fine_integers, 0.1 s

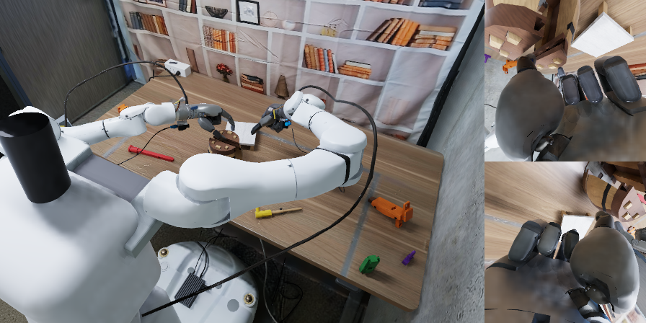R 590 -79 171, -39 37 -84, -92 -4 40, 50, tips -66 -134 233, -64 -197 232, -28 -136 138, -7 -141 132, 7 -152 120. L 525 17 169, 1 -54 -84, 100 2 0, 51, tips -71 136 222, -70 199 222, -32 148 126, -15 158 120, 5 162 111. Camera -231 -439 965, 60 31 -73, 46 -89 0
59032,-7882,17148,20754,-21609,-8734,4983,-6588,-13441,23302,-6412,-19718,23233,-2824,-13623,13756,-680,-14100,13247,686,-15209,12037,52461,1721,16880,18758,19148,-5570,5136,-7076,13608,22213,-7048,19931,22216,-3182,14848,12552,-1524,15756,12018,462,16179,11105

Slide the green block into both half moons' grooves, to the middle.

59774,-11696,18013,21825,-21566,-8428,4403,-6474,-13674,23282,-6348,-19558,23228,-2823,-13621,13760,-680,-14101,13247,686,-15209,12037,51894,2834,18404,18758,19170,-5511,5450,-7074,13612,22212,-7046,19927,22216,-3179,14842,12563,-1524,15756,12018,459,16184,11099
